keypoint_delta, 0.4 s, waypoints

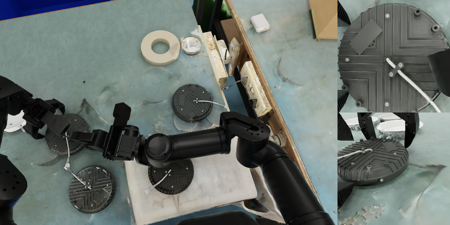R -302 854 232, -82 55 17, 54 83 -12, 65. L -421 896 307, -5 100 3, -53 0 -85, 94. Camera 889, 0 93 37, 100 0 0

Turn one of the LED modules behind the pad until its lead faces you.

R499504499501497501493491503 L506509503505500498509500495
